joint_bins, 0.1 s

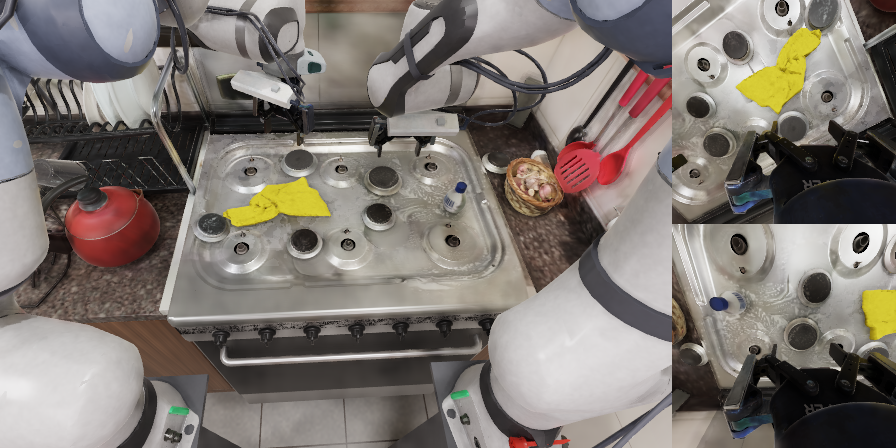R joints 7 13 4 -131 -3 147 12, 535 -198 118, 4 0 -100, -1 100 0, 88. L joints -13 32 -10 -98 8 121 5, 592 74 125, -12 7 -99, 51 86 0, 88. Camera -107 2 719, 59 -5 -80, -6 -100 3

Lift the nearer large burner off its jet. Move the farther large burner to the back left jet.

129 134 128 132 128 128 128 255 126 137 128 140 129 123 129 255
